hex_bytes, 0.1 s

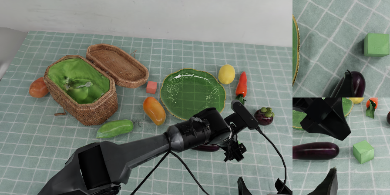R 299 622 152, -1 38 93, 100 9 -3, 99. L 243 628 279, 46 86 23, 44 1 -90, 68. Camera 739, 0 82 57, 100 0 0

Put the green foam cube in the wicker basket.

80080080080080080000081B8128167F57F5812512
